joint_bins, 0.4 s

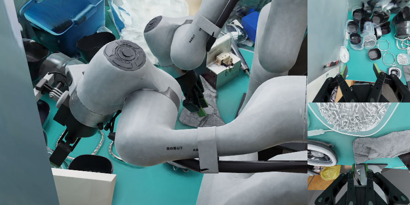R joints 11 -11 9 -169 10 129 6, 177 -194 68, -47 -4 -88, 9 -100 0, 35. L joints 4 -62 7 -161 2 126 9, 352 335 387, 47 -1 -88, 0 -100 1, 88. Camera -78 935 1222, 25 -67 -70, -94 -35 0

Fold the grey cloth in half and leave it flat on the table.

127 127 129 128 128 128 128 103 128 128 128 128 128 128 128 255
